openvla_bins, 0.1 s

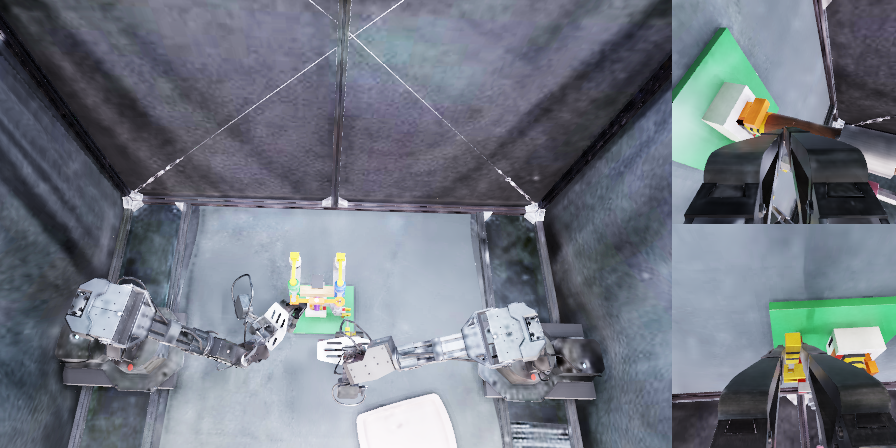R 30 279 1185, -3 -6 100, -100 -3 -3, 10. L -83 205 1176, 55 -40 73, 33 -70 -63, 0. Camera 1256, 3 -42 -90

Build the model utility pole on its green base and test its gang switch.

128 126 129 127 130 129 0 128 128 128 128 128 128 0
